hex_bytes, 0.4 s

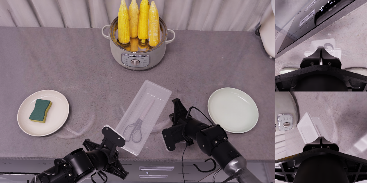R 130 747 318, -30 74 60, 33 67 -66, 0. L -70 753 184, 28 90 34, -78 1 62, 0. Camera 856, 1 87 49, 100 -1 0

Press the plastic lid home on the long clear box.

800800800800800800FFF7FF7FC805808805803FFF
